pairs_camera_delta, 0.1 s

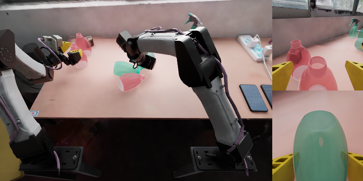R 45 -155 731, 30 -1 95, 89 36 -28, 74. L -318 -219 691, 64 -62 45, 77 50 -40, 93. Camera 545, -1 -59 -81

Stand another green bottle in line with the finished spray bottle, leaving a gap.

R: grip=-6 | L: position x=-1 y=-5 z=-8 rotation rx=+1.5 ry=-0.5 rz=+0.4 grip=+1
